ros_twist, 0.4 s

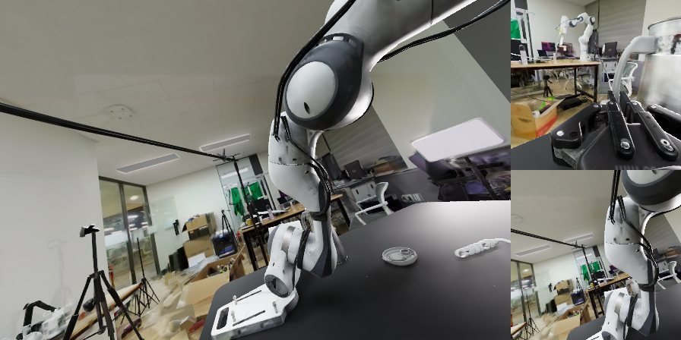R 745 240 130, 84 -54 7, -54 -84 1, 11. Camera 17 394 330, 98 -4 21, 3 -95 -32

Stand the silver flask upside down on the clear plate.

twist: {linear: {x: 0.001, y: 0.000, z: 0.114}, angular: {x: 0.00, y: 0.00, z: 0.00}}
gripper: {position: 0.000}
